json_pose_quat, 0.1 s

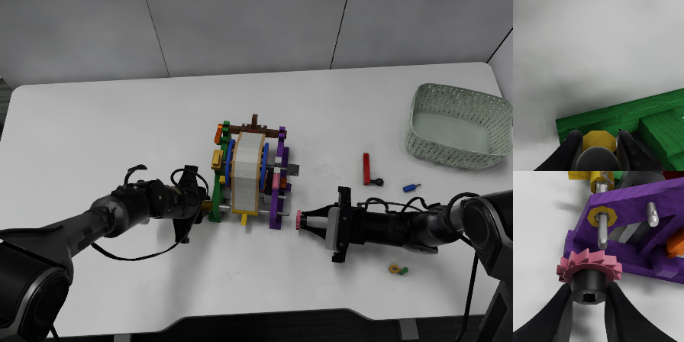R 291 -89 40, 31 81 -49, 93 -14 35, 19. L 330 125 51, 30 -30 -91, 92 -15 35, 20. Camera 14 11 861, 43 0 -90, -4 -100 -2
{"right": {"position": [0.291, -0.089, 0.040], "rotation": [0.196, -0.596, -0.626, -0.463], "gripper": 0.019}, "left": {"position": [0.330, 0.125, 0.051], "rotation": [0.215, 0.757, 0.617, 0.022], "gripper": 0.020}}

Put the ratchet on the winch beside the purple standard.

{"right": {"position": [0.297, -0.084, 0.046], "rotation": [0.197, -0.591, -0.622, -0.474], "gripper": 0.000}, "left": {"gripper": 0.000}}
